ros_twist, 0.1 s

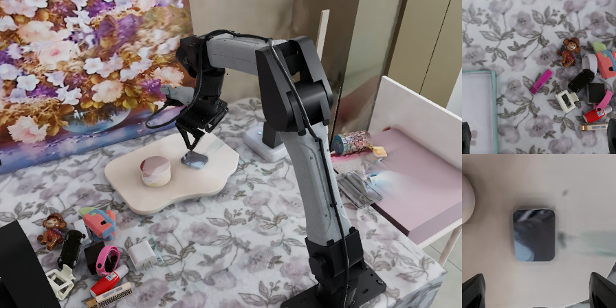R 448 -180 103, 18 11 -98, 51 -86 0, 74. L 283 272 310, 47 0 -88, -1 -100 -1, 98. Camera -283 143 706, 67 -38 -64, -49 -87 0

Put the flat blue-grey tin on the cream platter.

right_twist: {linear: {x: -0.001, y: -0.004, z: 0.003}, angular: {x: 0.00, y: 0.00, z: 0.00}}
right_gripper: {position: 0.075}
left_twist: {linear: {x: 0.000, y: 0.000, z: 0.000}, angular: {x: 0.00, y: 0.00, z: 0.00}}
left_gripper: {position: 0.098}
